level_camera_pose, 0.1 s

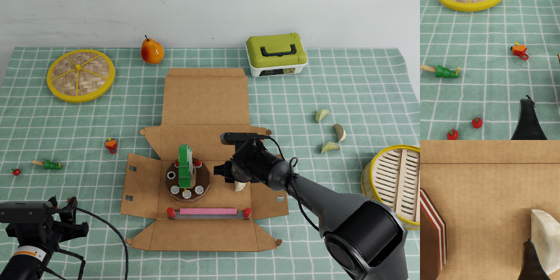R 83 804 325, 1 98 21, 100 -1 0, 37. L -303 647 199, 0 52 85, 100 0 0, 35. Camera 851, 0 88 47, 100 0 0
R521701331501598521600499500037 L424662300500552585600500500035

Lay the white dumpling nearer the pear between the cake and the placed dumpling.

R521697331501598520600499500036 L424662300500552585600501500036
